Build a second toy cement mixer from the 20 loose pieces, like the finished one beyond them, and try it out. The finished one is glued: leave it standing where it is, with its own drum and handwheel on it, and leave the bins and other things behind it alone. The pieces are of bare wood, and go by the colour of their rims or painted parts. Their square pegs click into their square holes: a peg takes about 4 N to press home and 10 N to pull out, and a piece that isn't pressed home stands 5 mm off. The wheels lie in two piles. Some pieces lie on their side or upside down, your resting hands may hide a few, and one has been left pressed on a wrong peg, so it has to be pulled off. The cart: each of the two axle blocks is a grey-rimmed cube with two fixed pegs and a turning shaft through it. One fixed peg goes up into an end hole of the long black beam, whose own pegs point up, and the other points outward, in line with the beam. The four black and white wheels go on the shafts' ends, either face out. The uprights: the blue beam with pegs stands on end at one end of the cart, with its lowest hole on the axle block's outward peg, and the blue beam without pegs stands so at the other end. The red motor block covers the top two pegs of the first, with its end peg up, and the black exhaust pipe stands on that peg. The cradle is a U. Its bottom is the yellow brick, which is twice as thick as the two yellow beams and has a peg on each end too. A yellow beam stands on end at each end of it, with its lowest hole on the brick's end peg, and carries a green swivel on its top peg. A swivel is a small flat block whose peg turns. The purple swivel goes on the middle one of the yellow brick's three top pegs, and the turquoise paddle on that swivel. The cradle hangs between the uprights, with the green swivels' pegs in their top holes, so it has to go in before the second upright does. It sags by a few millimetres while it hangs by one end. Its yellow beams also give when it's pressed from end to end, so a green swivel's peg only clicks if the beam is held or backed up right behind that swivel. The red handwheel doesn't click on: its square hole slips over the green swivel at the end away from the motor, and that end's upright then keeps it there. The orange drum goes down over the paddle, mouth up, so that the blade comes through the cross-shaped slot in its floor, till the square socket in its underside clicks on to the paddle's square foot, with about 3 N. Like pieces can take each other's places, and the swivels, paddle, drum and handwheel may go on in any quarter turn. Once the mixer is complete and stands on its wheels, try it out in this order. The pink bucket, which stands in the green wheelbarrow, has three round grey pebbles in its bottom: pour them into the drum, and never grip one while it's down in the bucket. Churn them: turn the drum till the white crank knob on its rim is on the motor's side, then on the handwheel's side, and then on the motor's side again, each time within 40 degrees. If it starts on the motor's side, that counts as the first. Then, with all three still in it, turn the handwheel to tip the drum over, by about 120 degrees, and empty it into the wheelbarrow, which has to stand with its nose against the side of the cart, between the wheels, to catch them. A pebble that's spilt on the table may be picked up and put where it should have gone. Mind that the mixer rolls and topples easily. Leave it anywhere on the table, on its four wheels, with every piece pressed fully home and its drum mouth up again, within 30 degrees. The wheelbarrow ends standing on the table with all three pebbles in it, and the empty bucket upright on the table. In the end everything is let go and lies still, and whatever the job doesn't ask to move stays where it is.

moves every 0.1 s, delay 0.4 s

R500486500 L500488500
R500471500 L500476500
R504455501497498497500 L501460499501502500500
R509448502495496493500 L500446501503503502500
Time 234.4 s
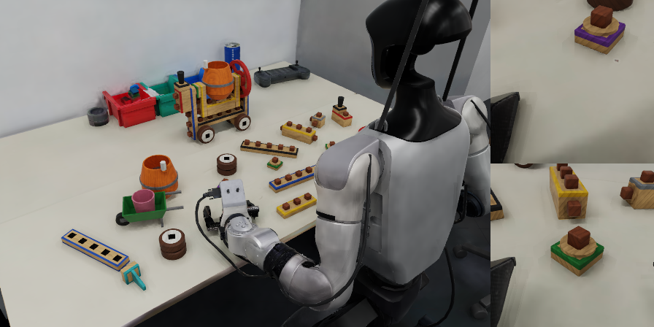C535 R568647489433513573572488568083e620631412 L489655429481532593598497521083e531631354

R518440502490493488500 L502437499503507501500
R526436501486491485500 L504432497502510501500
R542443500482489482500 L509430489502515500500
R557456499480489480500 L514432481501519500500
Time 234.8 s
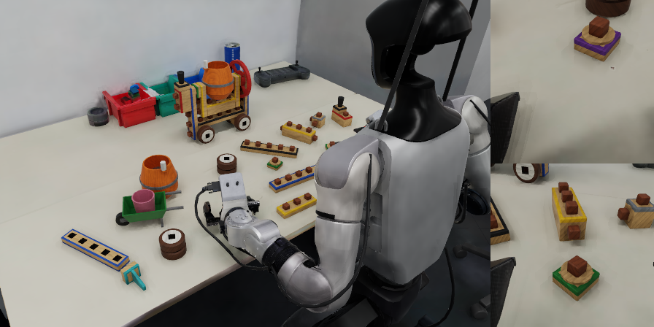C535 R568637489432515572571488570083e623630414 L489649428482536592598497520083e529630353

R568464503479491482500e540419518 L520446467501523499500
R569461508482491485500e530418503 L524458458501525500500
R558461511487492491500 L522471459502522500500
R550460514494494493500 L517474467503520503500
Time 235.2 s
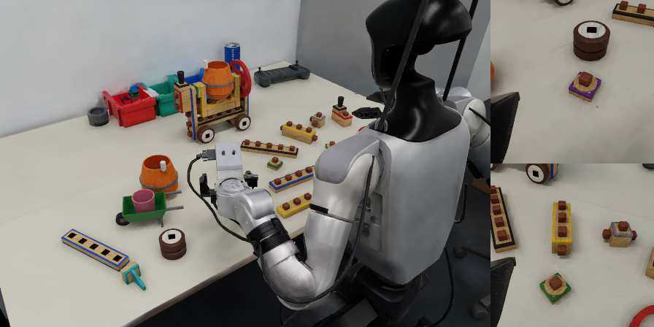C535 R577616491428538558557485581083e632619432 L490629425494537593600497508083e521625349

R531472511499498497500 L509481482503512503500
R516481509 L503487492503506504500
R505489505503501501500 L500491499503502503500
R504492505503502500500 L499493500503501503500
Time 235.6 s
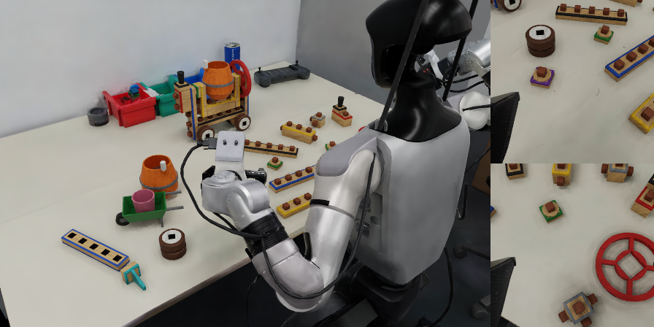C535 R597609491433566535543496590083e642594436 L497618412521539590598492481083e520616342

R503492504503502500500 L499494500503500502500
R503493504503502500500 L499494500503500502500
R503493504 L499495501502500502500
R503494505 L499494501502501502500
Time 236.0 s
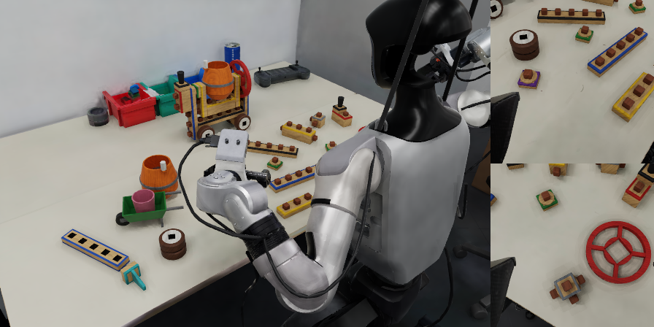C535 R602605493434568532541496591083e642589436 L499616409527539588596493474083e520614341

R503494505 L499495501502501502500
R503494505 L499495500502501502500
R503494504 L499495501502501502500
R503494504 L499495501502500502500
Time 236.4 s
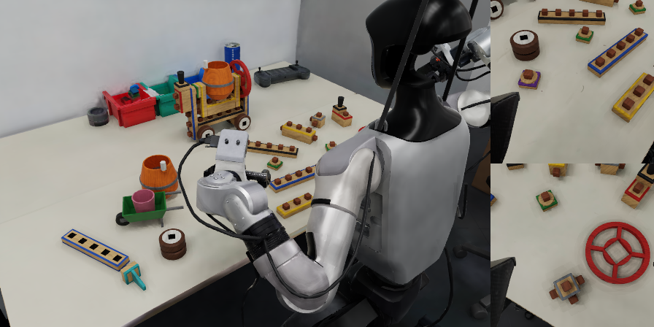C535 R602605493434568533541496591083e642589436 L499615409527539588596493474083e520614340

R503494504 L499495501502500502500
R503494504 L499494501502500502500
R503494505 L500494501502501502500
R503494504 L500494501502501502500
R503495504 L500494501503501503500
R502495503 L500494501503501503500
R502495503 L499494501503501503500
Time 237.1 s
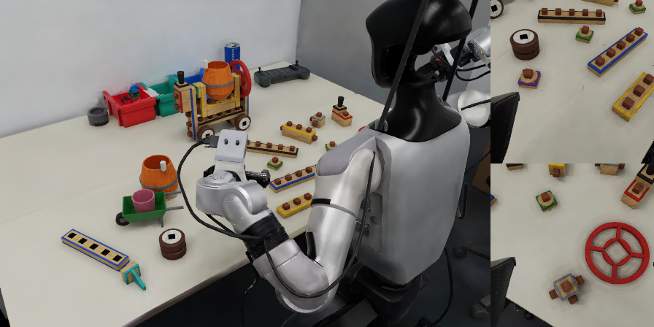C535 R602604493434568533541496591083e642589436 L499616409527539588596493474083e520614340

R502495503 L499495501502500502500
R502496503 L499495501
R502496503 L499495501
R502496503 L499495501502501502500
R502496503 L500495501502501503500
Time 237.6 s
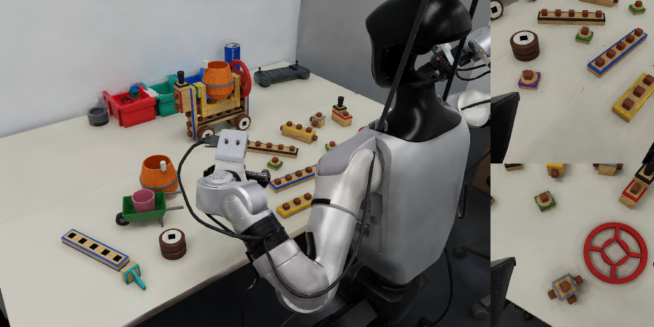C535 R603604493434567534541495591083e642589436 L499615409527538588596493473083e520614340

R502496503 L500495501502501503500
R496504513502506502495 L499494501502501503500
R490511522503510503495 L499494501502500502500
R481524532503515504490 L499495500502500502500
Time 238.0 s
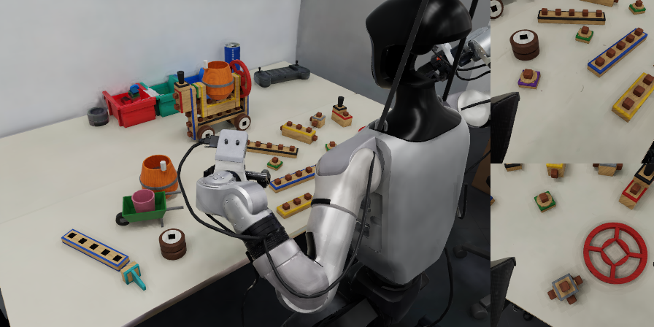C535 R603604493434567534541495591083e642590437 L499615409527539588596493474083e520614340

R477532537503518504492 L499495500502500502500
R474539540503521504488 L500494501503501503500
R474544541502523504492 L499494501503501503500
R474545542501523504488 L499494501503501503500
R474545543502522503492 L499495501
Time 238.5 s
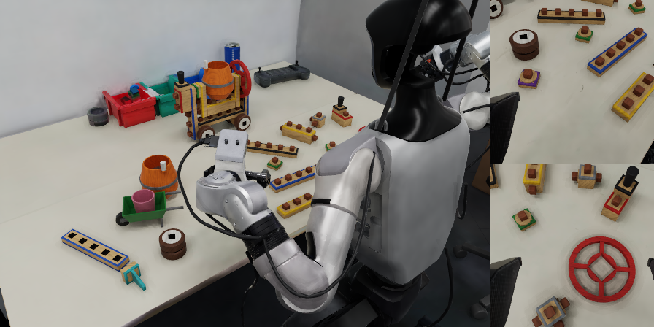C535 R598608501436562545552492585074e640593440 L499616409527539588596493474083e520614340

R476544543502522503488 L499495501
R478543541503522502492 L499495500
R484535538504520501491 L499495500
R488527533504517500495 L499495500
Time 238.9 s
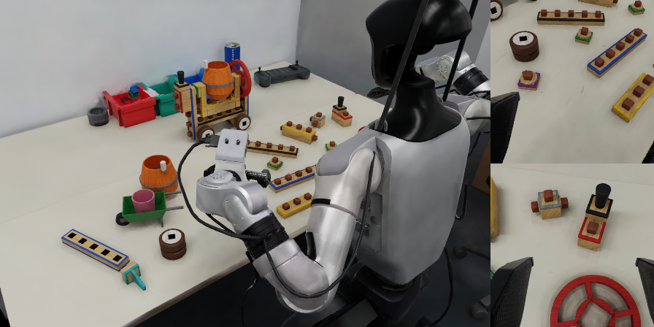C535 R587622518447554565575494566058e631605448 L499615409527538588596493473083e520614340

R496513522504510499500 L498495501
R501504512503505498500 L498495501
R503496506503502498500 L498496500
R502494504 L499496500
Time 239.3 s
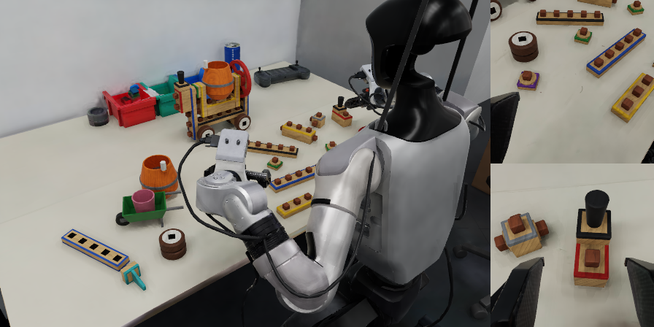C535 R578636529460551576587497548047e621615454 L499615409528538588596493473083e520614340

R501493504 L499496500
R500493504 L499496500
R500493504 L499497501
R500493504 L499497501
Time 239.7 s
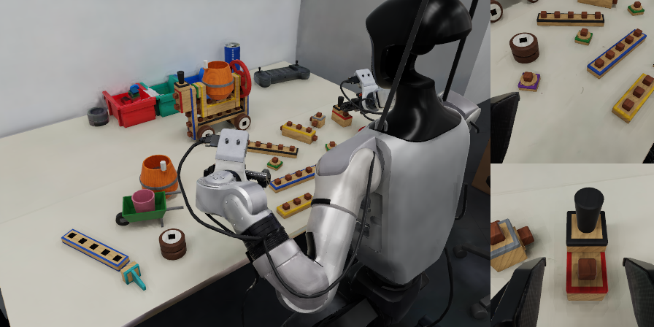C535 R579638531464551578589495545047e617617455 L499615409528538588596494473083e520614340

R500493504 L499497500
R500493504 L499497500
R501494503 L499497501
R501496502 L499497501
R501497501 L499497501
R501497501 L499497500
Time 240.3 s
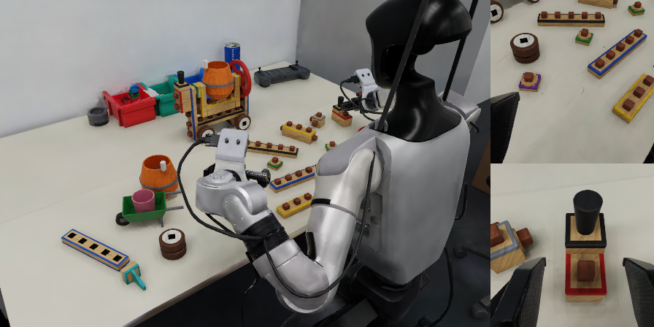C535 R578638532464550579589495545047e617617455 L499615409527538588596494473083e520614340

R501497501 L499497500
R501497501 L499497501
R500497501 L499497501
R501497501 L499497501
R501497501 L499497500
R500497501 L500497500
R501497501 L499497500
R501497501 L499497500
R500497501 L499498500
R500497501 L499498500
R500497501 L499498500
R497502509 L499498500
R494507516 L500498500
R493515520 L499498500
R492520519 L499498500
R494518517
